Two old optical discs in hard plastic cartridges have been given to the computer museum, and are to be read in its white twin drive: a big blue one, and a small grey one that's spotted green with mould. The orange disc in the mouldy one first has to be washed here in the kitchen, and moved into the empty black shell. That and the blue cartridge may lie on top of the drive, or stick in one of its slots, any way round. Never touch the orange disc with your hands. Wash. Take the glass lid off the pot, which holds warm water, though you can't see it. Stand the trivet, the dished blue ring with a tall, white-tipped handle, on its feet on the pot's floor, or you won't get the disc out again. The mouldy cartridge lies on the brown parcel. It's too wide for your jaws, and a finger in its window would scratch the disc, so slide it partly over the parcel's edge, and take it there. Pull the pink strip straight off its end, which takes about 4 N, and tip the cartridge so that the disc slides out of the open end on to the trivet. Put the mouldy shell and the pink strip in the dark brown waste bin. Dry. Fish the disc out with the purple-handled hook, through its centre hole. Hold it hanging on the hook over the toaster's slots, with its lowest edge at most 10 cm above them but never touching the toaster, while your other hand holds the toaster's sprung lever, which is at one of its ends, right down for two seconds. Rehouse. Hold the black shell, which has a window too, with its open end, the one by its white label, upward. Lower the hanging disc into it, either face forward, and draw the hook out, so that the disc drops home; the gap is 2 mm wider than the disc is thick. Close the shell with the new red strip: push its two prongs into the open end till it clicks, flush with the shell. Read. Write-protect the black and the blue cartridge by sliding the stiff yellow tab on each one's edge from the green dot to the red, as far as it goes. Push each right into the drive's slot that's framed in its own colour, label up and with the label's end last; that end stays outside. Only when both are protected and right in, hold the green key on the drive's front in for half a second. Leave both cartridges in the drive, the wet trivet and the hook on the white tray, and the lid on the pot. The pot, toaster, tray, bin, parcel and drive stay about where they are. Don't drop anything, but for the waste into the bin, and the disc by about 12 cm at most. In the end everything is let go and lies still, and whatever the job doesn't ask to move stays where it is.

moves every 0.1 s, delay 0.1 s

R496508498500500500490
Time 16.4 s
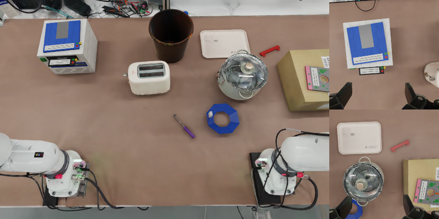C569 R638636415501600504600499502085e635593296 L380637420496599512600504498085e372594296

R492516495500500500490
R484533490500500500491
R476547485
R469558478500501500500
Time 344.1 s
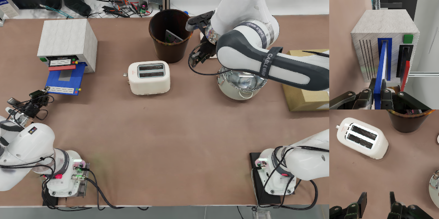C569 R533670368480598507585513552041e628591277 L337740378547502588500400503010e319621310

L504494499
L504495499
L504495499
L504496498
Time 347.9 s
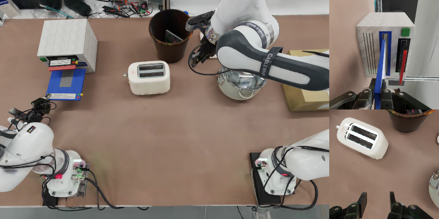C569 R533670368480598507585513552041e628591277 L342739367537504593499400505009e318618305

L504497499502487503491
L502497502502489502491
L500498506502492502491
L500499508502493503491
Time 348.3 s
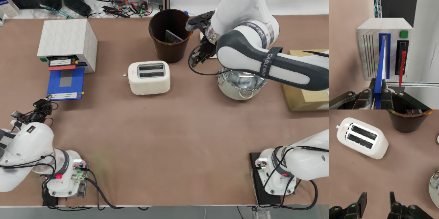C569 R533670368480598507585513552041e628591277 L343739366530503595499400504009e318618305

L500499508501494503491
L501499506501495503491
L502500505501495503491
L502500504501495503491
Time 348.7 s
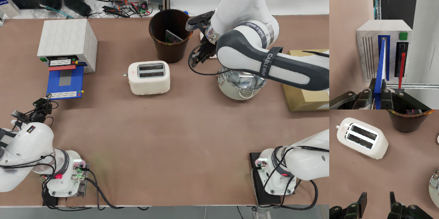C569 R533670368480598507585513552041e628591277 L343739367529503596499400504009e318618305

L502500504501495503491
L502500504501496503491
L503499502501497502491
L502499501
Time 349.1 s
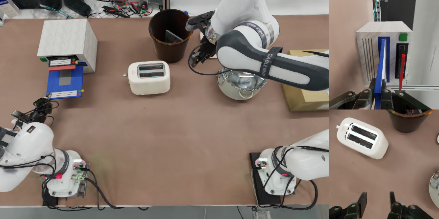C569 R533670368480598507585513552041e628591277 L343739368527503596500400503009e318618305

hold
hold
hold
hold
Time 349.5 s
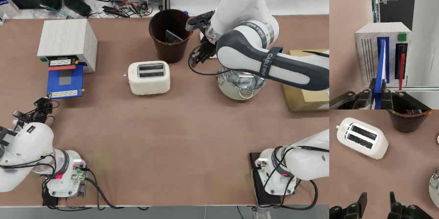C569 R533670368480598507585513552041e628591277 L343739368525503597501400503009e318618305

hold
L500501501
L500501502
L500502504
L500502505
L500502506
L500501506
L500502506
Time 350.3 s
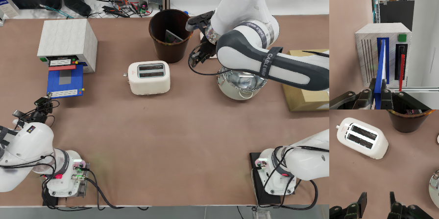C569 R533670368480598507584513552041e628591277 L343738369524503597501400503009e318618305

L500502507
L499502507
L499502508
L499502506
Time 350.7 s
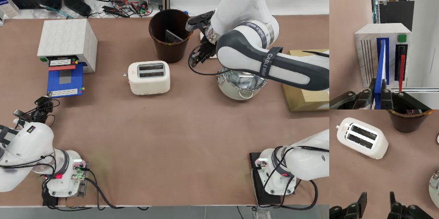C569 R533670368480598507584513552041e628591277 L343738370524502597501400502009e318618306

L499502505
L498502505
L498502504
L498502504
L498502504
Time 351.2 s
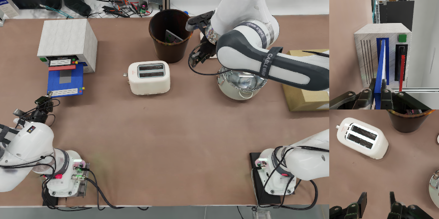C569 R533670368480598507584513552041e628591277 L343738370524502597501400502009e318618306

L499502503
L500502502
L500502500
hold
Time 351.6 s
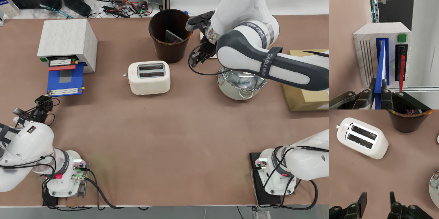C569 R533670368480598507584513552041e628591277 L343738371525502597502400502009e319618307

hold
hold
hold
hold
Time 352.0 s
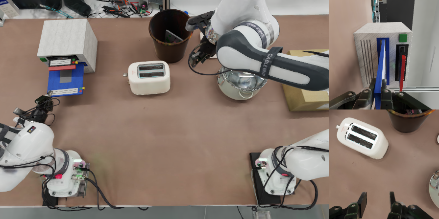C569 R533670368480598507584513552041e628591277 L343739371525502597501400502009e319618307

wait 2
L501500500499499500491
L502501500498499499491
L504500500
L506500500
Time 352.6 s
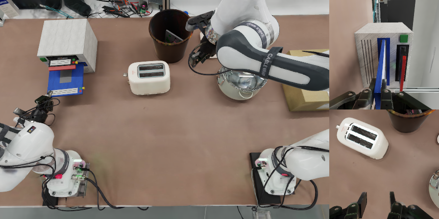C569 R533670368480598507584513552041e628591277 L343739371525503597500400503009e319618307

L508500500
L509499500
L510499499
L510499499499501500491
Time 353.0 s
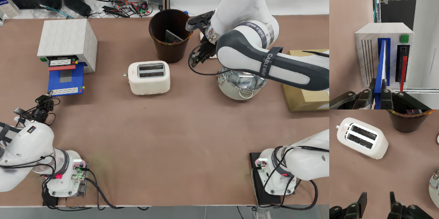C569 R533670368480598507584513552041e628591277 L343739372525503597499400503009e319618307

L509499499499502501491
L509499499499503501491
L508499500499505501491
L508499502499506501491
L507499503499507501491
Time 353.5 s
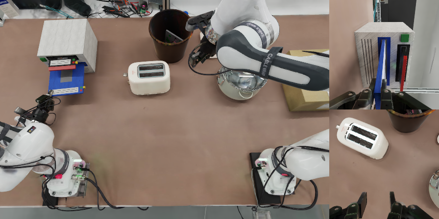C569 R533670368480598507584513552041e628591277 L344739372525503597499400503009e319618307

L507499504499508501491
L506499505499509501491
L506499507499511501491
L504499508499511501491
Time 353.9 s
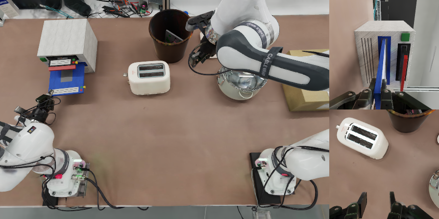C569 R533670368480598507584513552041e628591277 L344739373528503596499400503009e319618308

L502499510499511501491
L501498512499511501491
L499498514500511501491
L500498514500510501491
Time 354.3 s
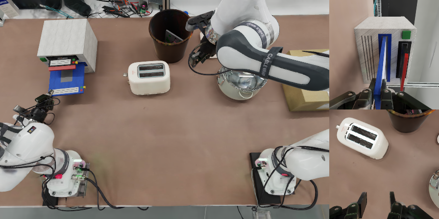C569 R533670368480598507584513552041e628591277 L344740373533503594499400504009e319618307

L500497514500508501491
L500497514500506501491
L500497514500506501491
L500497514500505501491
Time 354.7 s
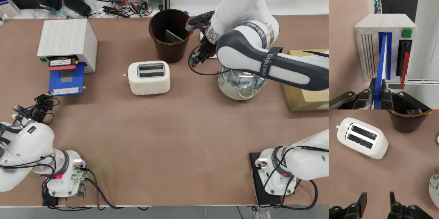C569 R533670368480598507584513552041e628591277 L344740373535504593499400504009e319618308

L500497514500505501491
L500497514500505501491
L500497514500505501491
L501496511500505501491
L501496507500505501491
L502496504500506501491
L503496500500506501491
L503496499500507501491
L505496497500508501491
L506496497500509501491
L507496497500509501491
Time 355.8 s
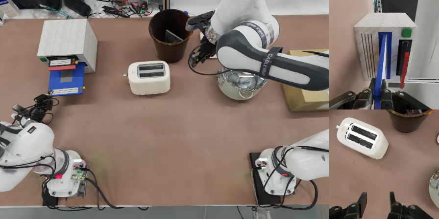C569 R533670368480598507584513552041e628591277 L343740373537503593499400504009e319618308

L508497497500510501491
L508497497500510501491
L508498497499509501491
L508498497499508501491
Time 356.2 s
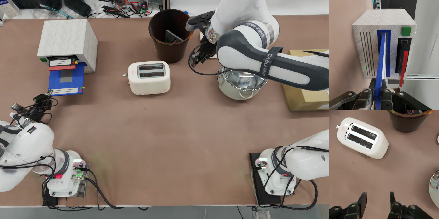C569 R533670368480598507584513552041e628591277 L343739373541503591499400504009e319618308

L509498498499507501491
L509498498499506501491
L509498498499506501491
L509498498499506501491
L509498498499506501491
L509498498499506501491
L509499497499506501491
L510499496499506501491
L511499495499506501491
L512499495499506501491
L513499495499506501491
L514499494499506501491
L514499494499506501491
L515499494499506501491
L515499494499506501491
L515499494499506501491
L515499494499506501491
L515499494499506501491
L514499494499506501491
L514499494499506501491
L514499494499506501491
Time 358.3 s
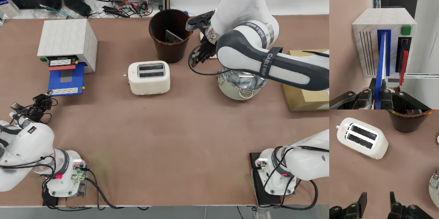C569 R533670368480598507584513552041e628591277 L344739372542503591500400504009e319618308

L511499495500505501491
L511499495500505501491
L510499496500504501491
L507499497
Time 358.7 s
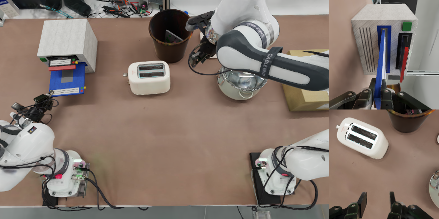C569 R533670368480598507584513552041e628591277 L345739372545503589500400504009e320618308

L506498498
L505498499
L505498499
L505498499
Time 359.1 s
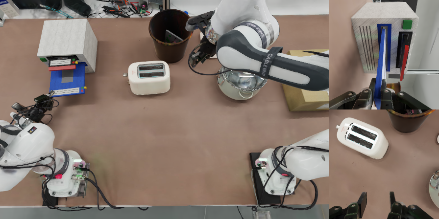C569 R533670368480598507584513552041e628591277 L346739371546503589500400504009e320618308

L504498499
L504498501
L504498502
L504498504500502501491
L504498506
L503498509500503501491
L502498510500504500491
L501499512500504500491
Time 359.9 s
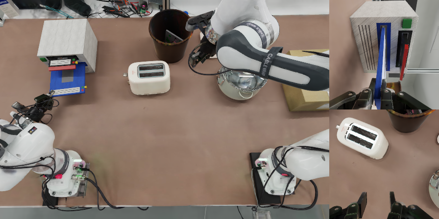C569 R533670368480598507584513552041e628591277 L346739372547504588501400504009e320618309

L499499512500504500491
L497499512500505500491
L495499511500505499491
L495499509500504499491
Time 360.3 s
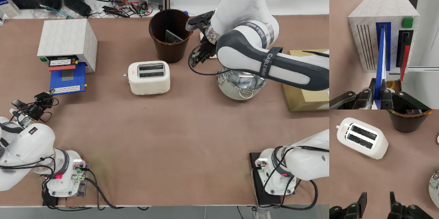C569 R533670368480598507584513552041e628591277 L346739374550504587501400504009e321618310

L494500510500504499491
L494500510500503499491
L494501509500503500491
L494501510
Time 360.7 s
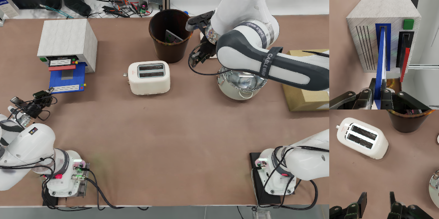C569 R533670368480598507584513552041e628591277 L344739376553504585501400504009e322618311

L494501511501502499491
L494501512
L494502511
L495502511
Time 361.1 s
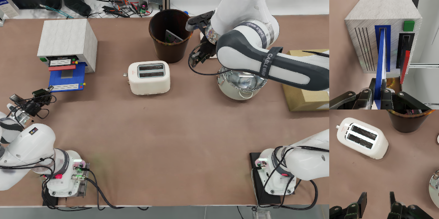C569 R533670368480598507584513552041e628591277 L344738378555505583502400505009e322618311

L495502512
L495503513
L495503514
L495503516
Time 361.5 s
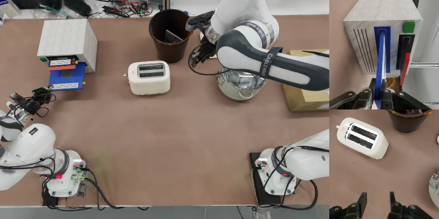C569 R533670368480598507584513552041e628591277 L343738380556505583502400505009e322618312

L496503514
L496503515
L496503516
L496503518501498498491
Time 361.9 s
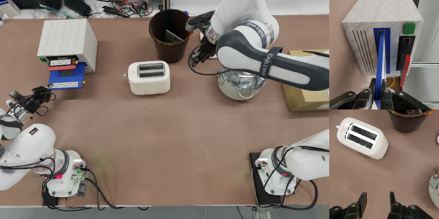C569 R533670368480598507584513552041e628591277 L343738382557505582503400505009e323618312

L496504520501497498491
L497504521501497498491
L497504521501497498491
L497504518501497498491
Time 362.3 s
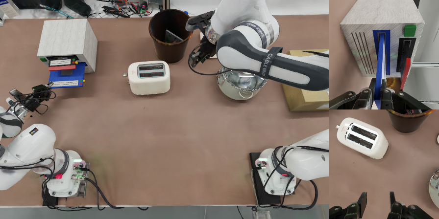C569 R533670368480598507584513552041e628591277 L343738384558506581503400505009e323618313

L497504518501497498491
L497504519502496498491
L497504521502496498491
L497504522502496498491
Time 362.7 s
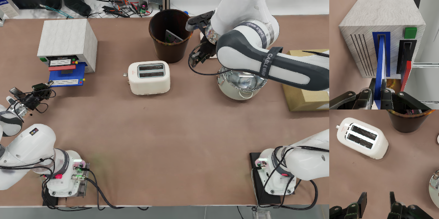C569 R533670368480598507584513552041e628591277 L342738386558506581503400505009e323618314

L497504522502497498491
L497504522501497498491
L497504522501497498491
L497504523501496498491
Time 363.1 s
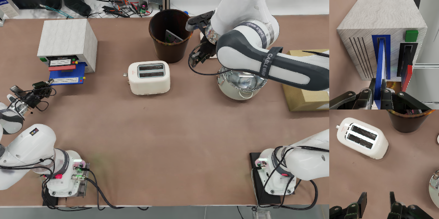C569 R533670368480598507584513552041e628591277 L342738389558506581503400505009e324618315

L498504523502496498491
L498504523502496498491
L497504523502496498491
L497504524502496498491
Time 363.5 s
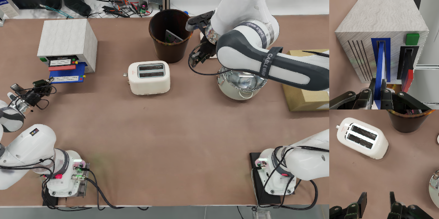C569 R533670368480598507584513552041e628591277 L342738392558506581503400505009e324619315

L498504521502497498491
L498504521501497498491
L498503522501497498491
L498503523501496498491
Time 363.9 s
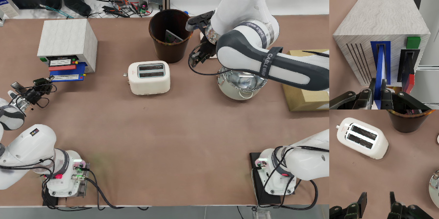C569 R533670368480598507584513552041e628591277 L342738394558506581503400505009e324619316

L498504524502496498491
L498504524502496498491
L498504526502496498491
L498504524502497498491
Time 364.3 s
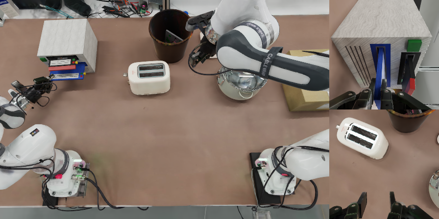C569 R533670368480598507584513552041e628591277 L342738396558506581503400505009e324619317

L498503521502497498491
L498503518502497498491
L498503516501497498491
L498503515501496498491
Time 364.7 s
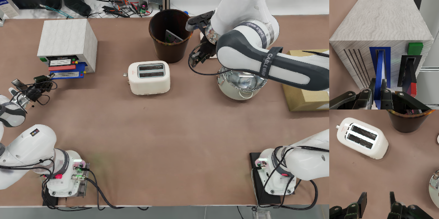C569 R533670368480598507584513552041e628591277 L342738398558506581503400505009e325620318

L498503515501496498491
L498503514502496498491
L498503514502496498491
L498503514502496498491
L499503510501497499526
L499503506501498499526
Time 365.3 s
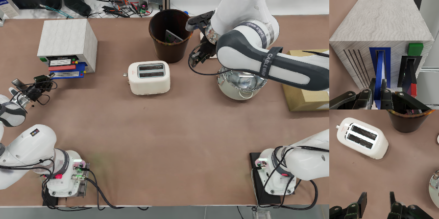C569 R533670368480598507584513552041e628591277 L342738399558506581503400505009e325620318

L500502503500499500526
L498502499500499500516
L493503498500498500505
L490502497
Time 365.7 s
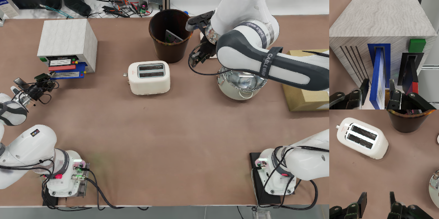C569 R533670368480598507584513552041e628591277 L344738399560506580503400505035e325620319

L489502497
L489502497
L489502497
L489502497
L489502497
L491501497
L494501498
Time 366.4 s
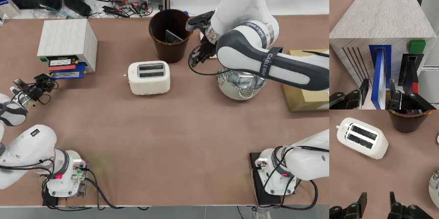C569 R533670368480598507584513552041e628591277 L343738399559506581503400506035e325620318

L497501499
hold
L503501501
L503501501
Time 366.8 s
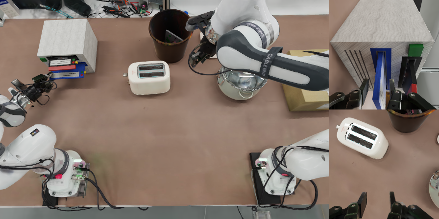C569 R533670368480598507584513552041e628591277 L341739398558506582503400506035e324620318

L503501501
L502500501
hold
hold
hold
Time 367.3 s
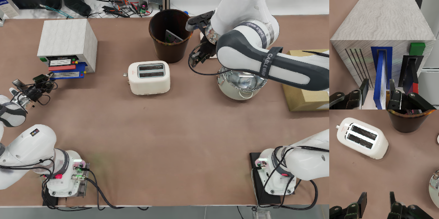C569 R533670368480598507584513552041e628591277 L342739398558506581502400506035e324620318

hold
L493499492
L487498484
L480497471500501501500
L476495461500502501500
L485492461500507504500
L497488466500512507500
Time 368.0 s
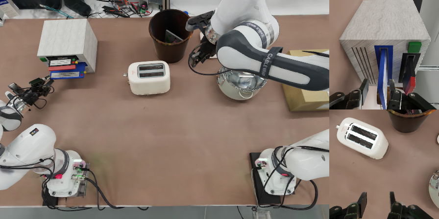C569 R533670368480598507584513552041e628591277 L337739391559507580503400506035e323620315

L513484471500519512500
L523480475499525515500
L529478475498530519529
L531480475496534522529
